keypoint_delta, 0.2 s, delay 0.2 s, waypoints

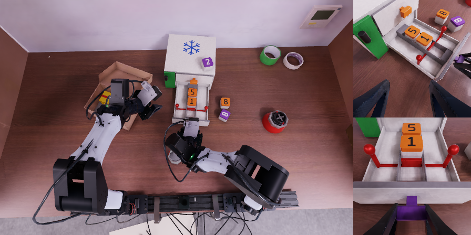R 58 849 283, 9 55 83, 99 0 -10, 32. L -82 744 352, 65 62 43, 55 0 -83, 48. Camera 894, 0 93 36, 100 0 0

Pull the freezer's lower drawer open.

R504502488513501496480502501 L501500500496501504501501496
